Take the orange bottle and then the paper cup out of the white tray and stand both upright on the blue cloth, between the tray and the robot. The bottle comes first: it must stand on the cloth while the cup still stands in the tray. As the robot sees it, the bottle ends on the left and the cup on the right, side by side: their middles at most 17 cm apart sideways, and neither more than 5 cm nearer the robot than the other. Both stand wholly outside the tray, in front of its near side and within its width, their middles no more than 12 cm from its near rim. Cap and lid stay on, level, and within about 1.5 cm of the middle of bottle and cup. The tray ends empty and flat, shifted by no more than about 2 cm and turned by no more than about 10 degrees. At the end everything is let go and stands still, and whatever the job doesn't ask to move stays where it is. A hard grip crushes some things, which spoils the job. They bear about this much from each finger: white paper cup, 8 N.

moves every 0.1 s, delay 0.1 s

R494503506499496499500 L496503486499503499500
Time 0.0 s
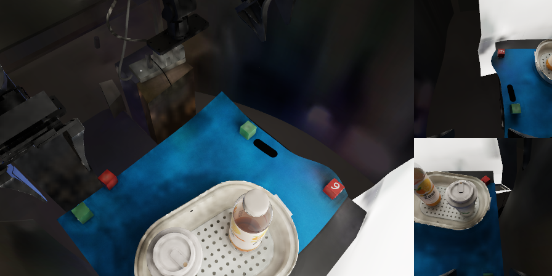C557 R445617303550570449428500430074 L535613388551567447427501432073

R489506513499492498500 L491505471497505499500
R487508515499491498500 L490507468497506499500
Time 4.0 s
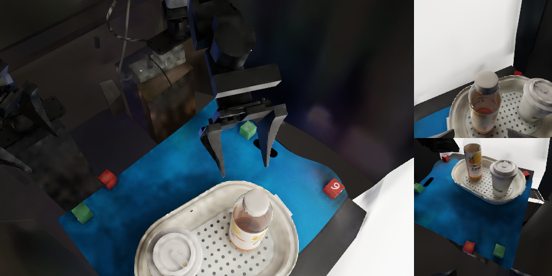C557 R427625322575560473464502407074 L516626313524543413404499473073

L498505500
L500502501
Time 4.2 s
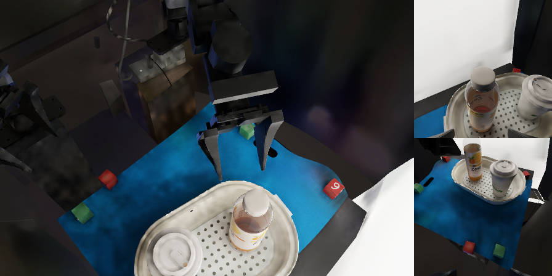C557 R427625322575560473464502407074 L515627313523543413404499474073

L501502501
L501502501
L501502501
L501503502
L501503502
L501503502
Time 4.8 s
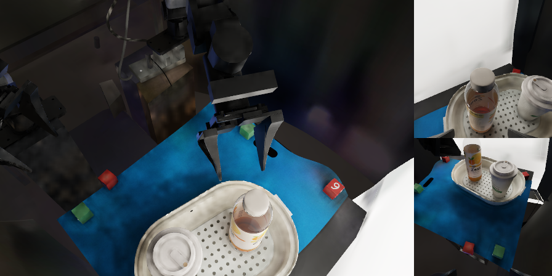C557 R428625322575560473464502407074 L515627312523543413403499474073

L501503502
L501504502
L501503502
L501503502
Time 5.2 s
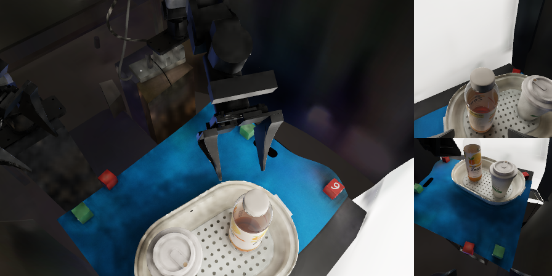C557 R428625322575560472464502407074 L515627312523543413403499474073

hold
hold
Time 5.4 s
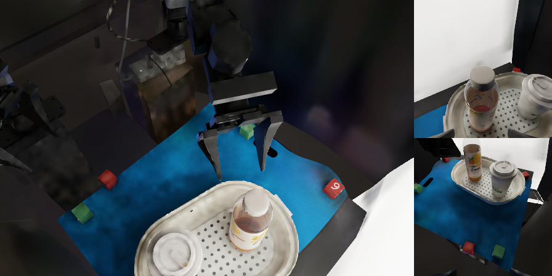C557 R428625322575560472464502407074 L515628313523544413403499474073

hold
hold
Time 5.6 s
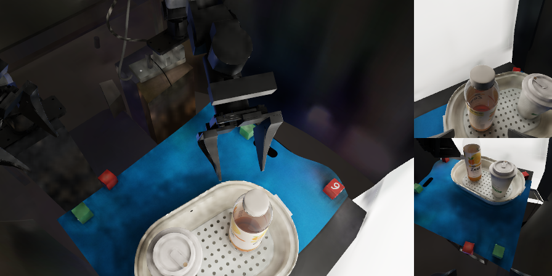C557 R427625322575560472464502407074 L515628313523544413403499474073

L503502487
L505504474498500499500
L508506461497500499500
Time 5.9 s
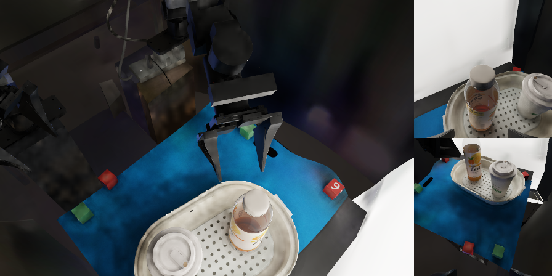C557 R427625322575560472464502407074 L515629312523544413403499474073

L510504455496500499500
L509498459495500498500
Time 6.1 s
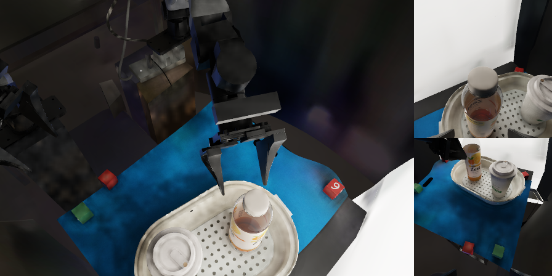C557 R427625322575560472464502407074 L517633306523545414403499474073

L507493465494500498500
L505493472495500498500
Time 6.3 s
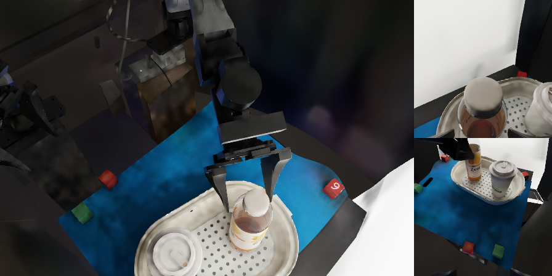C557 R427625322575560472464502407074 L519635300523543413403500474073

L505494474495500499500
L503494481496500499495
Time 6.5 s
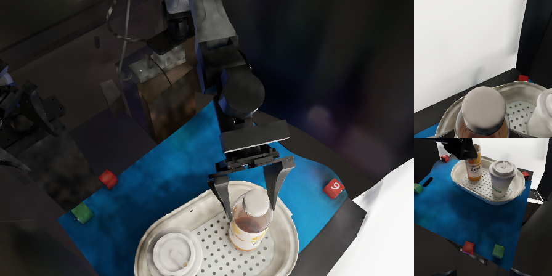C557 R427625322575560472464502407074 L520635296523542412403500474073

L501493488497500499495
L500491493497500499490
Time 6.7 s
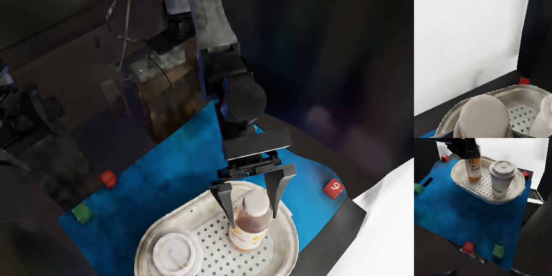C557 R427625322575560472464502407074 L520636294524542412403500474068

L500489493497500499490
L500489493497500499490
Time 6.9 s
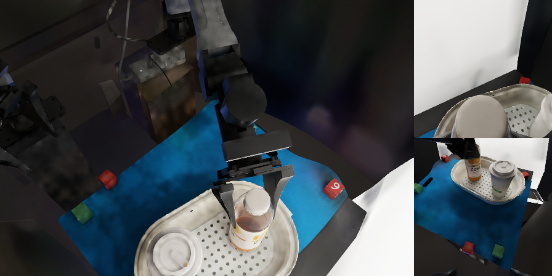C557 R427625322575560472464502407074 L520637294523542412403500474064

L500489493497500499490
L500489494497500499490
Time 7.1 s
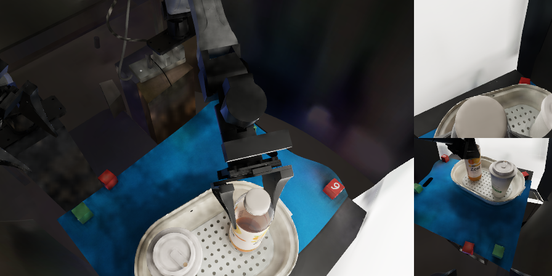C557 R427625322575560472464502407074 L520637294524542412403500474061

L499489495497500499495
L499490497498500499495
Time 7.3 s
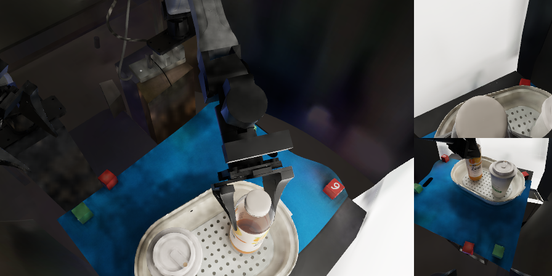C557 R427625322575560472464502407074 L521636293524541412403500474060

L498481498499500500495
L498473500500500500505
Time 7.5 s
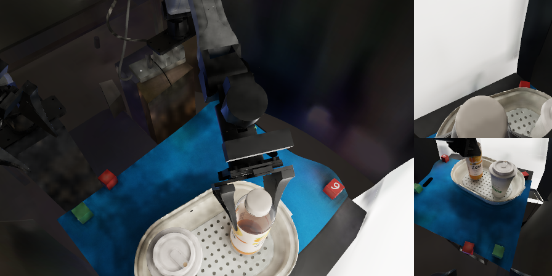C557 R427625322575560472464502407074 L521635293524540411403500474060

L498459504502500501500
L498452508504500501500
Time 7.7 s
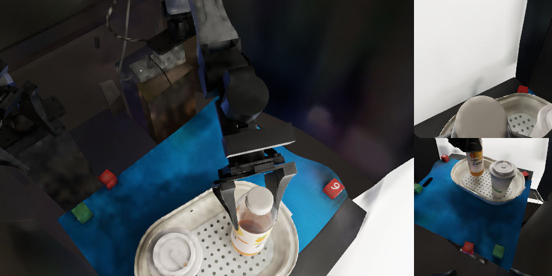C557 R427625322575560472464502407074 L521629292524538411403500474060

L497467510506500501500
L498487511506500501500
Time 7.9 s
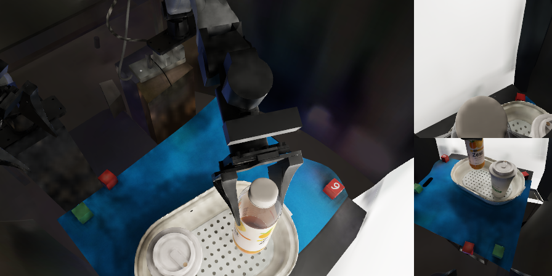C557 R427625322575560472464502407074 L521620291524536410403500474061

L497510512508500502500
L497520512509500502500
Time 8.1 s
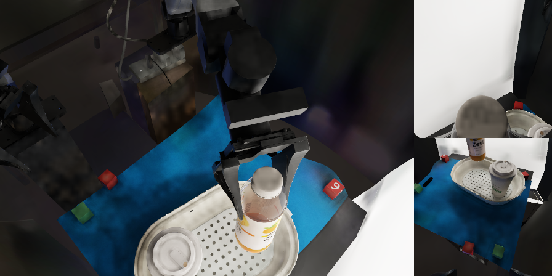C557 R427625322575560472464502407074 L521615291524535410403500474061

L498516510507500502500
L498512508505500501500
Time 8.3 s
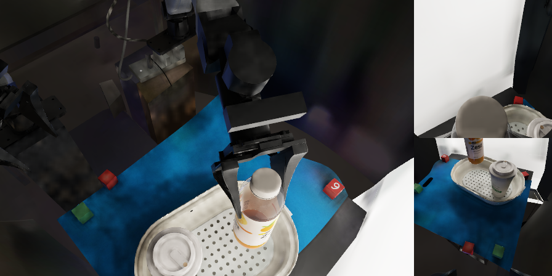C557 R427625322575560472464502407074 L520616292524538411403500474061

L498510506504500501500
L499507505503500501500
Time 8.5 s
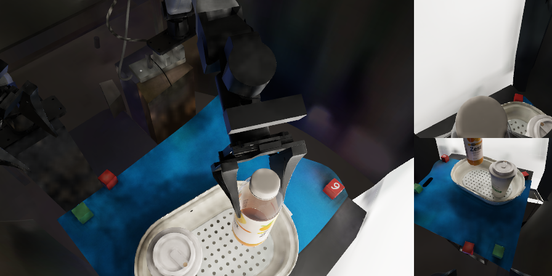C557 R427625322575560472464502407074 L520618293523540412403500474061

L499503504
L499498502
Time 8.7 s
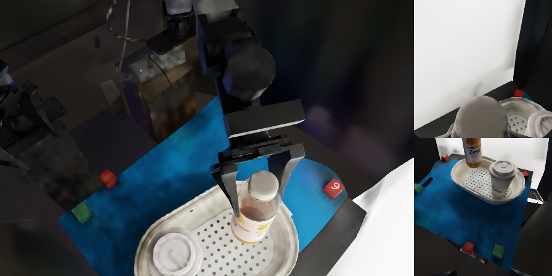C557 R427625322575560472464502407074 L520620293523543413403500474061

L500496501
L500493500
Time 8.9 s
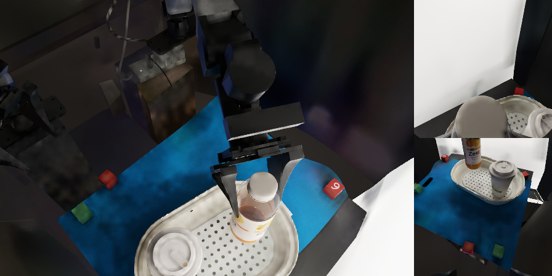C557 R427625322575560472464502407074 L520621294523544413403500474061

L500492499
L500492499
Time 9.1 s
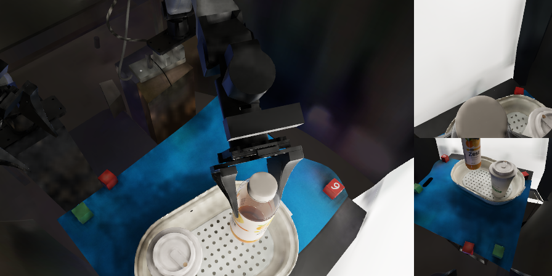C557 R427625322575560472464502407074 L520621294523544413403500474061

L500492499
L500493499
L500492499
L500493499
L495481509
L490470519498501500500
L482457535498502500500
L476448546498503500500
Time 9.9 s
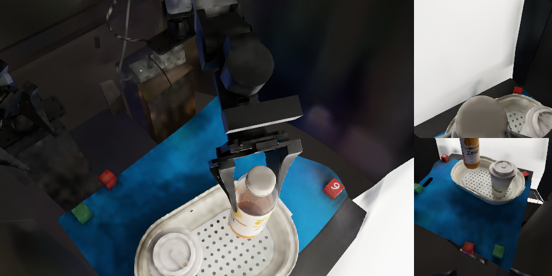C557 R427625322575560472464502407074 L519618297523544413403500475061

L475463548499503500500
L476484545
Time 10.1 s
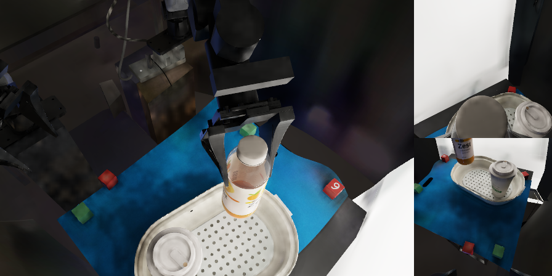C557 R427625322575560472464502407074 L515608304522541412403500476061

L478508542502503500500
L486519525503502500500
